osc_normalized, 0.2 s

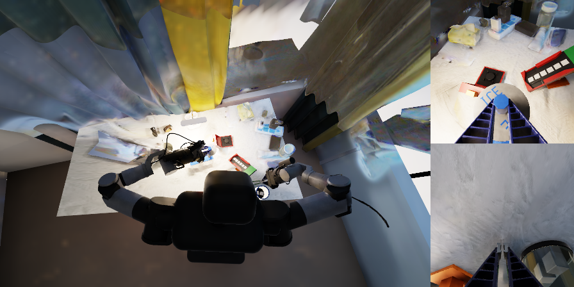R 203 -298 22, -5 24 -97, -98 -20 0, 13. L 361 52 183, 42 -76 -50, -87 -49 1, 18. Camera 42 21 1297, 30 0 -95, 3 -100 1

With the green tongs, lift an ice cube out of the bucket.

[0.035, -0.143, 0.055, -0.013, -0.004, -0.014, 1.00, 0.000, 0.000, 0.000, 0.000, 0.000, 0.000, 1.00]
